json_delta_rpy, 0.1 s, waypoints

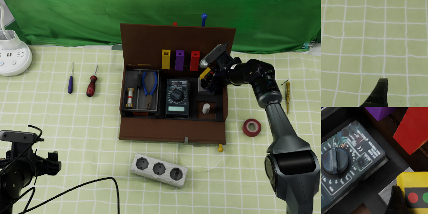R 555 -104 94, 36 45 -82, 78 -62 1, 40. L 247 331 173, 56 0 -83, 1 -100 1, 72. Camera 11 9 1027, 42 3 -91, 7 -100 0

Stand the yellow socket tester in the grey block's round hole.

{"right": {"position": {"x": -0.9, "y": 0.0, "z": -12.2}, "rotation": {"roll": 0.0, "pitch": -0.1, "yaw": 0.0}, "grip": 0.28}, "left": {"position": {"x": -0.1, "y": 0.0, "z": -0.1}, "rotation": {"roll": -0.1, "pitch": 0.5, "yaw": 0.5}, "grip": 0.73}}
